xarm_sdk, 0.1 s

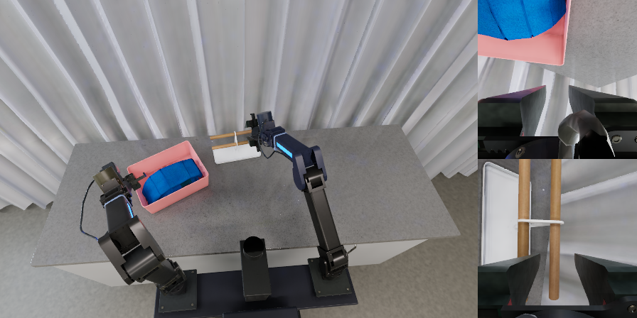R 620 -39 167, 63 43 -65, 68 10 73, 43. L 349 443 244, 65 21 -73, -44 89 -13, 26. Camera -148 50 1085, 56 -4 -83, -9 -100 -2
right.set_servo_cartesian([620.3, -39.4, 167.0, 131.7, -13.2, 112.5])
right.set_gripper_position(430)
left.set_servo_cartesian([349.2, 442.6, 244.0, -169.6, 42.2, -146.4])
left.set_gripper_position(258)

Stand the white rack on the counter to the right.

right.set_servo_cartesian([619.9, -39.2, 166.0, 132.0, -13.4, 112.6])
right.set_gripper_position(441)
left.set_servo_cartesian([349.1, 442.6, 244.0, -169.6, 42.2, -146.4])
